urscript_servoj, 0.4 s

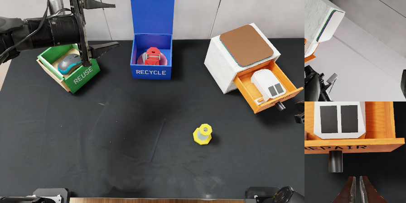R joints -41 80 -42 37 48 -88, 267 -405 137, 46 20 -86, 39 -92 0, 4. L joints -3 92 -70 -80 59 -23, 390 104 331, 41 -86 -30, 61 2 79, 78. Camera -1 -5 718, 44 3 -90, 0 -100 -3
servoj([-0.7231, 1.3935, -0.7394, 0.6497, 0.8376, -1.5337]) # right
rq_move(245) # right
servoj([-0.0477, 1.6094, -1.2141, -1.4028, 1.0335, -0.3976]) # left
rq_move(55) # left

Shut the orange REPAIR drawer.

servoj([-0.6937, 1.4245, -0.7331, 0.6710, 0.7904, -1.5370]) # right
rq_move(247) # right
rq_move(54) # left
